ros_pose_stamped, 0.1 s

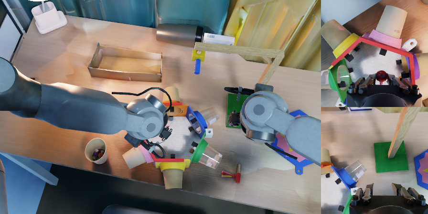R 515 -187 173, 31 0 -95, -1 -100 0, 45. L 471 44 105, 22 -13 -97, 51 86 0, 27. Camera 120 -13 1089, 40 7 -91, 18 -98 0
right_pose: {position: {x: 0.5151, y: -0.1869, z: 0.1731}, orientation: {x: 0.988, y: -0.005, z: 0.156, w: 0.001}}
right_gripper: {position: 0.0446}
left_pose: {position: {x: 0.4711, y: 0.0444, z: 0.1047}, orientation: {x: 0.261, y: 0.957, z: -0.032, w: 0.126}}
left_gripper: {position: 0.0274}

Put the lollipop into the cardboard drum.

right_pose: {position: {x: 0.5152, y: -0.1870, z: 0.1732}, orientation: {x: 0.988, y: -0.005, z: 0.155, w: 0.000}}
right_gripper: {position: 0.0438}
left_pose: {position: {x: 0.4709, y: 0.0454, z: 0.0751}, orientation: {x: 0.260, y: 0.957, z: -0.031, w: 0.125}}
left_gripper: {position: 0.0000}
